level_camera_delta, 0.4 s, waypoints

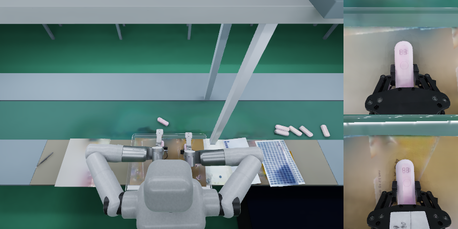R 100 1165 449, 1 85 52, 100 -1 -1, 31. L -71 1156 466, 3 85 52, 100 -3 0, 29. Camera 1233, 0 84 54, 100 0 0

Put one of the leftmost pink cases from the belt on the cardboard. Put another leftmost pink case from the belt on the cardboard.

R500500500501500501515 L492512490500500504516
